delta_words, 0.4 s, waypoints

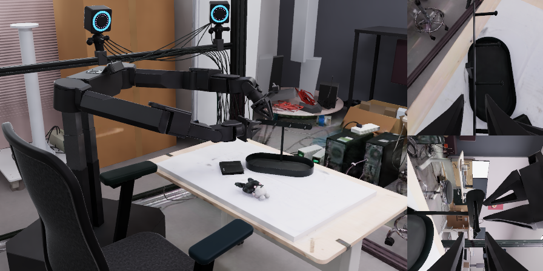R 236 611 1798, 86 1 52, 0 -100 1, 25. L 291 583 1837, 58 79 -20, -33 0 -94, 26. Camera 797, 0 34 94, 100 0 0

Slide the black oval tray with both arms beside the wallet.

R right 6 up 2 away 8 tipaway 1 open 1 L right 2 down 21 away 1 tipleft 1 close 1
